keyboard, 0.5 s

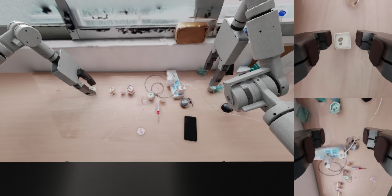R 349 593 514, 2 100 0, 0 0 -100, 101. L -351 740 531, 30 95 8, 18 2 -98, 71. Base. Head 0 58. Camera 794, 0 85 53, 100 0 0

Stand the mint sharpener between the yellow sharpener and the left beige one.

L> r25 z30
